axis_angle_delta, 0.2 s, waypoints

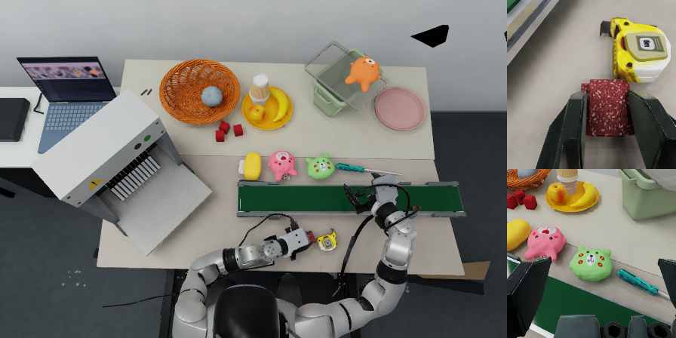R 351 -293 226, 84 34 -43, 38 -93 0, 82. L 228 -173 29, 31 -80 -51, -94 -35 -1, 29. Camera 79 -5 1034, 36 0 -93, 0 -100 0

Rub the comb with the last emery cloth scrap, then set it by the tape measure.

right position: 0.0 0.0 0.0
left position: -0.7 -0.4 0.1; rotation: -0.41 0.33 -0.85 1.2; gripper: 4.8
